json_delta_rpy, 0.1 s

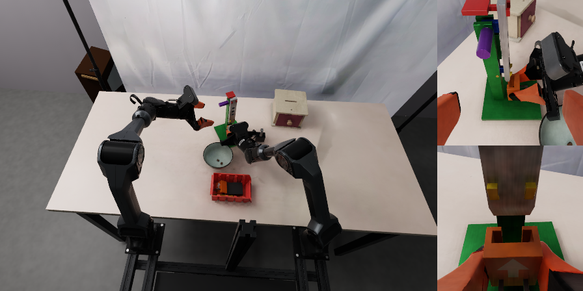R 469 -16 51, 83 35 -44, 39 -92 1, 39. L 425 100 215, 34 -79 -50, -92 -40 1, 90. Camera -193 48 943, 54 0 -84, 2 -100 2

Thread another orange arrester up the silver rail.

{"right": {"grip": 0.00}}
